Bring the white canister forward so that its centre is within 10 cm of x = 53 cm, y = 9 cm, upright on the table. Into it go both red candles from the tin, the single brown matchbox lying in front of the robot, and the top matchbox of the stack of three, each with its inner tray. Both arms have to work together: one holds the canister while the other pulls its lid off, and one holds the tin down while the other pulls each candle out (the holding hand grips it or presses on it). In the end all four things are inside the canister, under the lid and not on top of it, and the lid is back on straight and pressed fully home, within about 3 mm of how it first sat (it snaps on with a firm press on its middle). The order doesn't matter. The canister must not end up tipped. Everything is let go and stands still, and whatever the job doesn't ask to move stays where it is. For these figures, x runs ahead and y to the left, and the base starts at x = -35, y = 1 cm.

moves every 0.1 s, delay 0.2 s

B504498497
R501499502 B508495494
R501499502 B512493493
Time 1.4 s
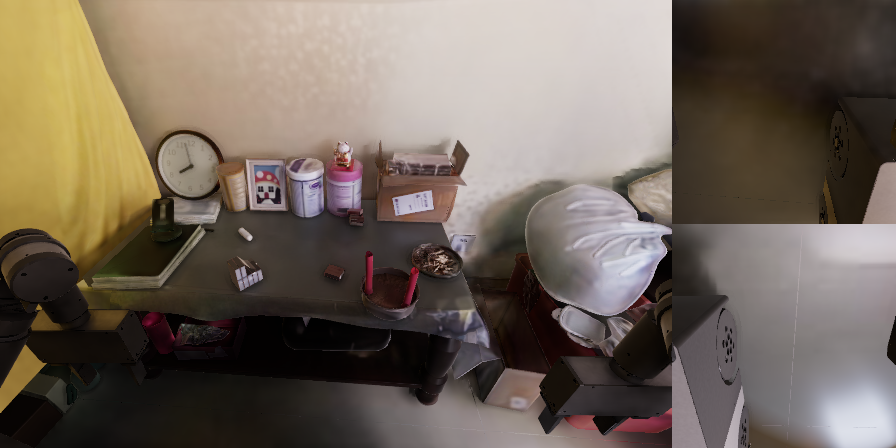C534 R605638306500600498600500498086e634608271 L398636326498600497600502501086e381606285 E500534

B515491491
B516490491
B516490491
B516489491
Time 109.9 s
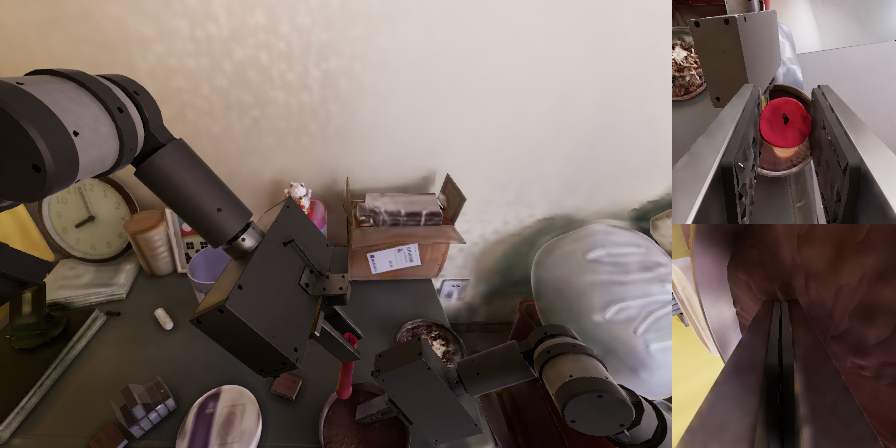C534 R510635305425566502563572471000e614620271 L504578298559580490484500401017e396539299 E500534

R528434531502512501500e500473530
R512470512501504500500e499487514
R502495501
hold
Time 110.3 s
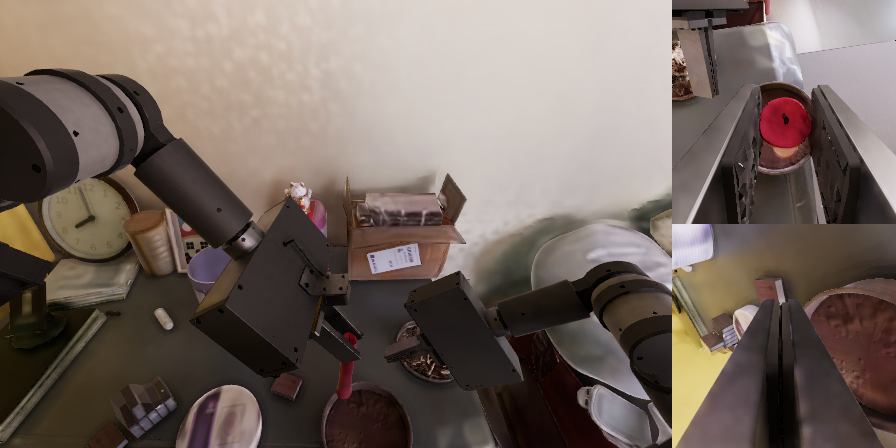C534 R521612318427567515557572460000e615611281 L504578298559580490484500401017e396539299 E500534

hold
hold
L492497520501494500500e494501500
L467492569502478502500e481504499
L427488620501459505500e467507496
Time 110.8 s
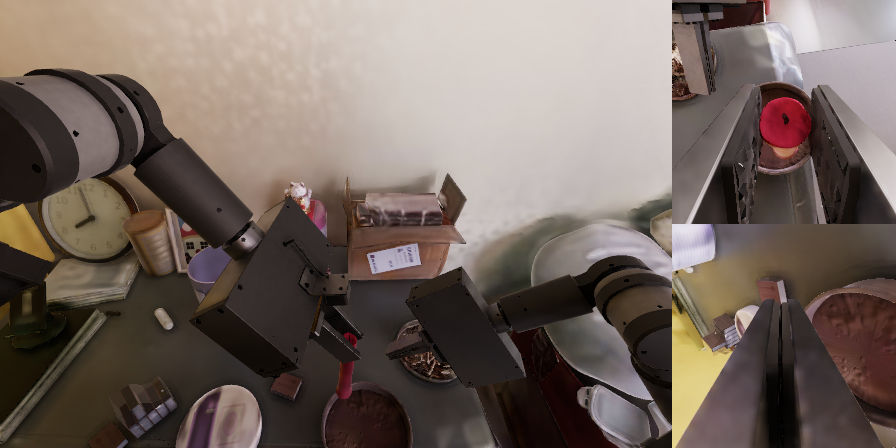C534 R521612318427567514558571460000e614610282 L503578299559580491485500401017e394540299 E500534

L384490639499447507500e459510493
L422496579499468504500e475506495
L411500562497468504500e476506494
L381503566494459505500e471508491
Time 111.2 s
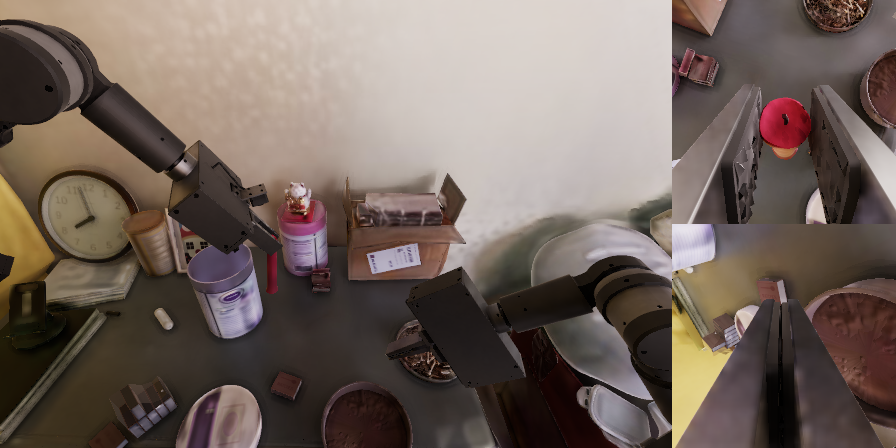C534 R521612318427567514558571460000e614610282 L471574343549584523540502408017e382542297 E500534

L401505545495467504500e477507492
L461503514498487502500e491503497
L493501502
hold
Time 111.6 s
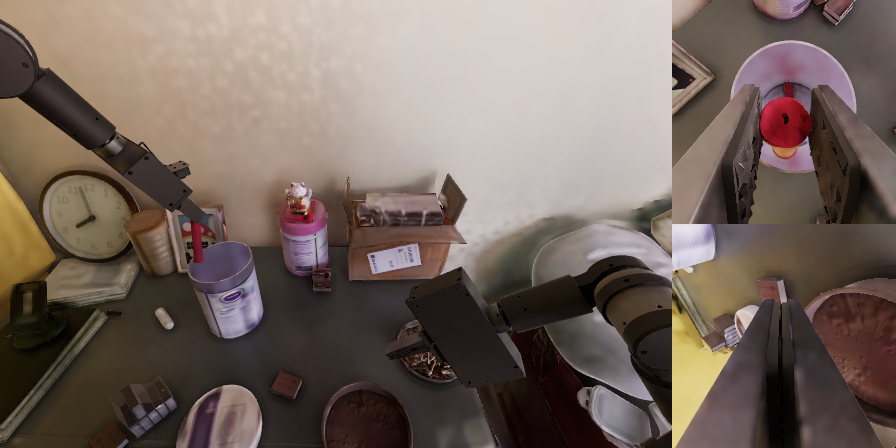C534 R521612318427567514558571460000e614610282 L433575363530588536576501435017e373545295 E500534

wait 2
L503513504497500501500e506503504
L509548512491500505500e523512512
L514585516486500510500e540523518
L514602512485500513500e549530518
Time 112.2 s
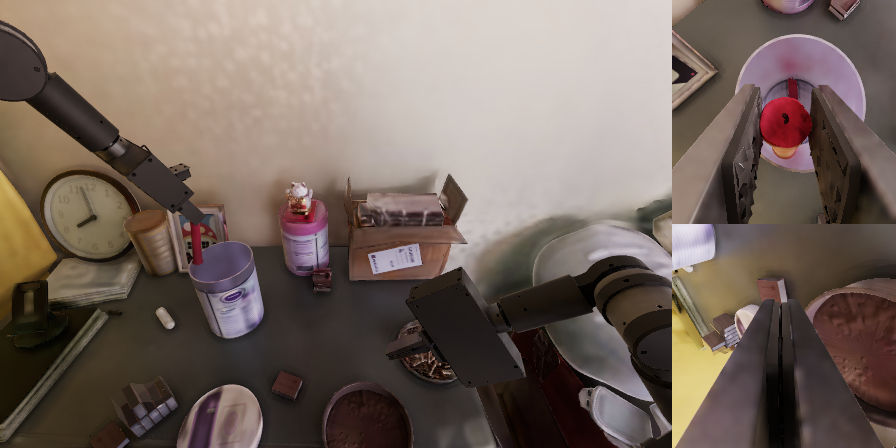C534 R521612318427567514558571460000e614610282 L434580365528590533576500435017e376546296 E500534

L510594505487500512500e546530513
L506562499492501508500e532522507
L502525498497501504500e513509502
L500505500
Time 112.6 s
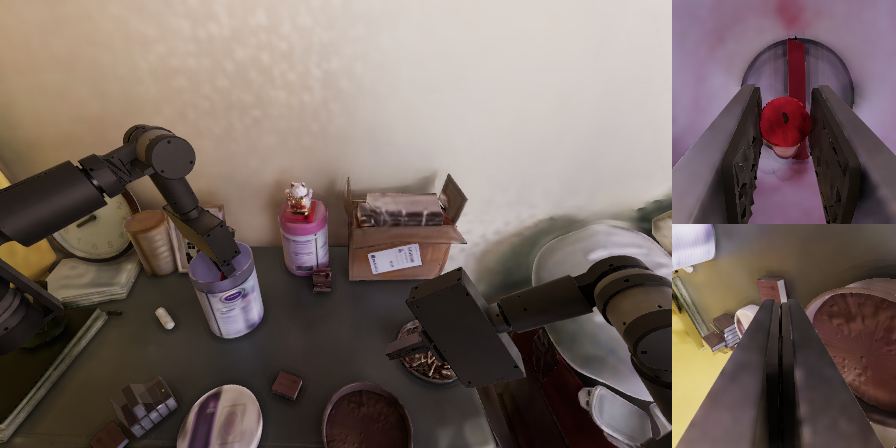C534 R521612318427567514558571460000e614610282 L439617369513598514576499435017e393556302 E500534

hold
hold
hold
L500500500500500500523
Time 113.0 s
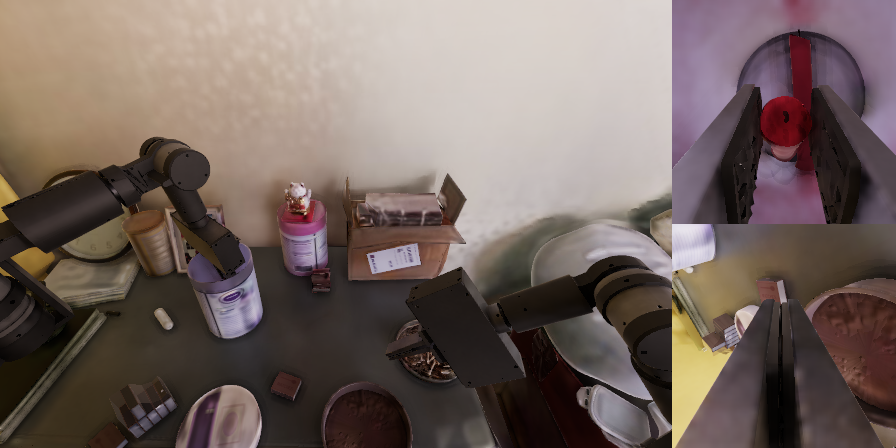C534 R521612318427567514558571460000e614610282 L439620369511599513576500435017e396558303 E500534

L500500500500500500523
L500500500500500500508
hold
hold
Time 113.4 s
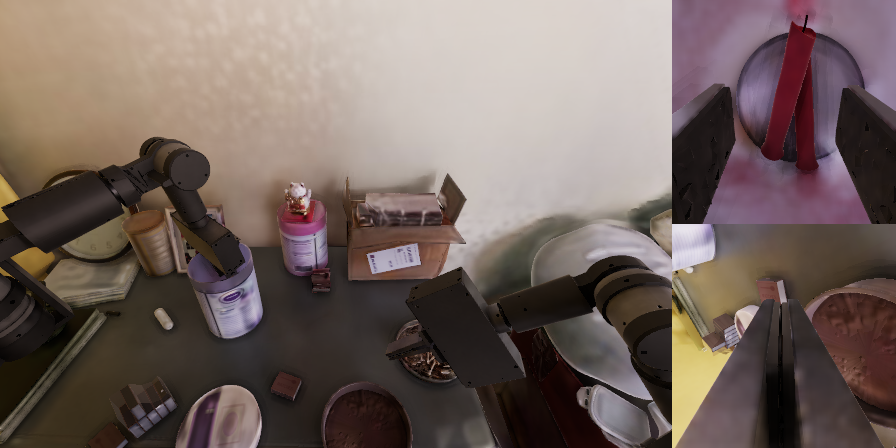C534 R521612318427567514558571460000e614610282 L439620369511599513576500435039e396558303 E500534

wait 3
L500497500
L500495500
L500497500
hold
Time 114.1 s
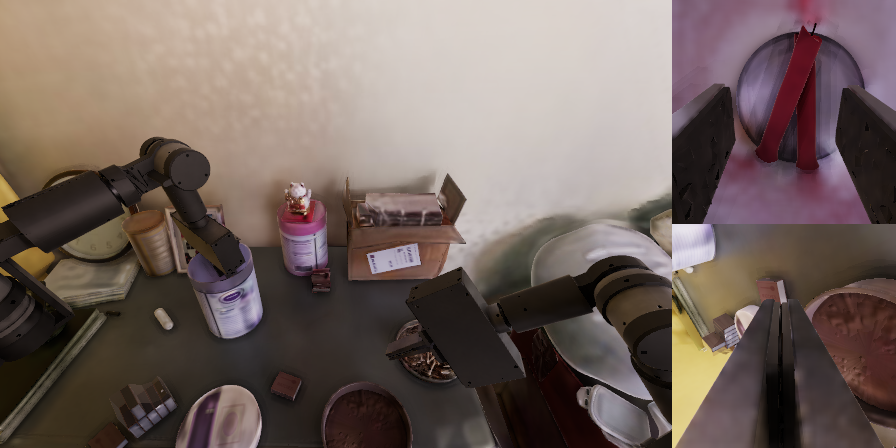C534 R521612318427567514558571460000e614610282 L439620369511599513576500435039e396558303 E500534

hold
hold
L501489499502500498500e492499499
L504461498506500493500e477496497
L502438498511500490500e468493494
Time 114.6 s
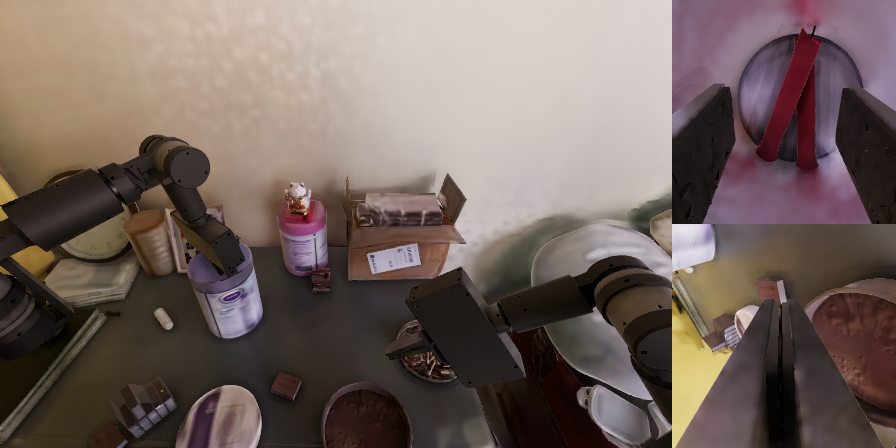C534 R521612318427567514558571460000e614610282 L439619369512598514576500435039e395557303 E500534

L498445500511500492500e473495494
L497475501505500497500e488498497
L499495500
hold
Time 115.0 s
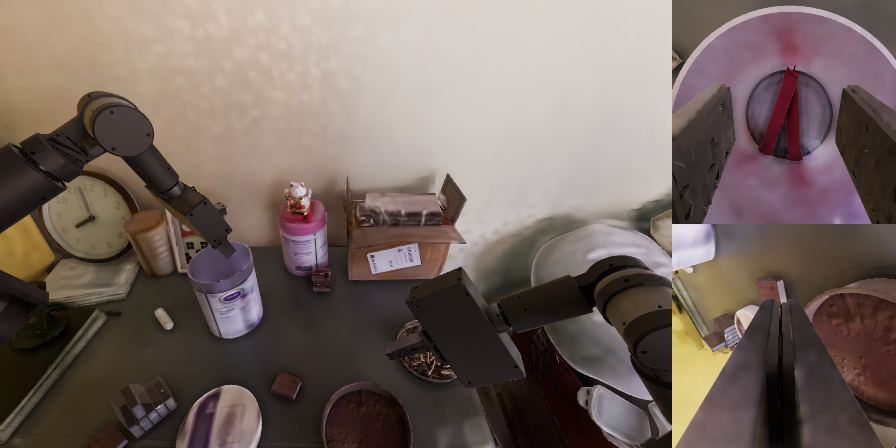C534 R521612318427567514558571460000e614610282 L440599369522594526576500435039e386555301 E500534

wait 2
L502500500501499500500e498501500
L505498499503498500500e497502500
L510496497505496501500e497502499
L515495495507494501500e497502499
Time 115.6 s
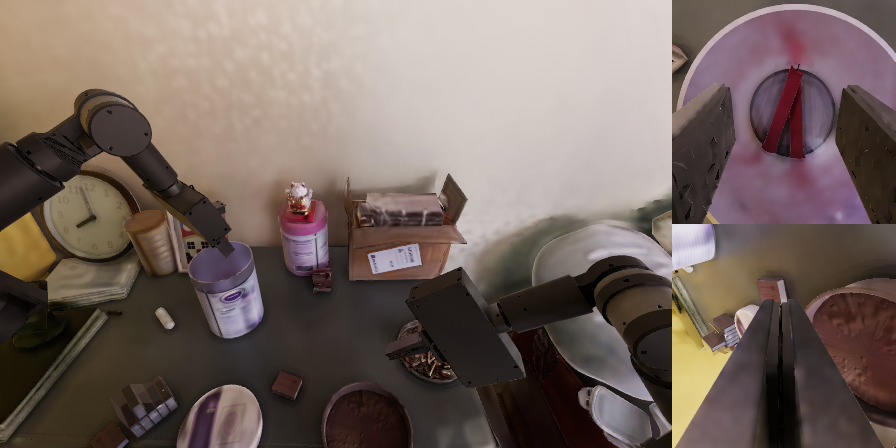C534 R521612318427567514558571460000e614610282 L440598368521594527577501436039e385555301 E500534

L520493492509494500500e495503499
L523492489511495498500e494503499
L525491485511496496500e493503498
L525491482510496495500e494503498
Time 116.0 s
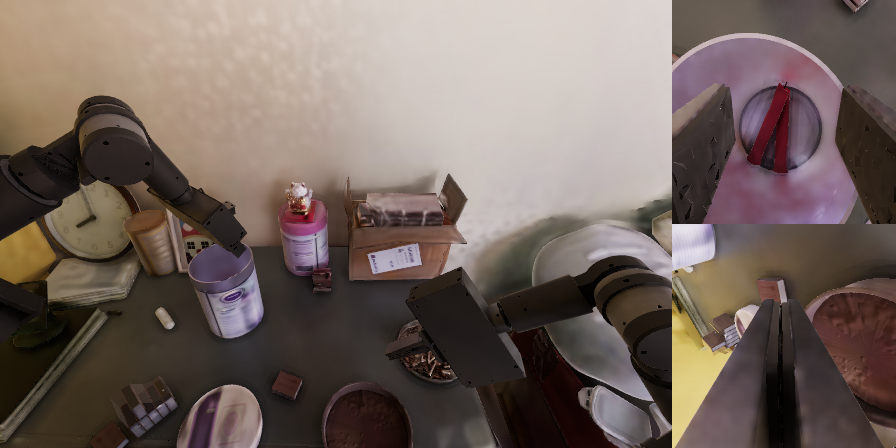C534 R521612318427567514558571460000e614610282 L448595365519590539582508443039e384556301 E500534

L525492480509497494500e495503499
L522493480508499494500e495503499
L517495483505499494500e496502499
L510497489503500496500e497501499
